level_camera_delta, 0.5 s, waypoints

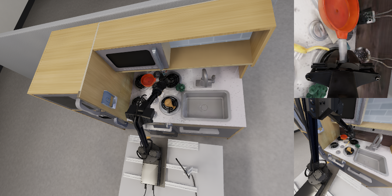R -180 841 462, -17 76 63, 5 -63 77, 17. Camera 922, -29 88 37, 95 31 0

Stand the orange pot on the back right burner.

R629502490500518499483
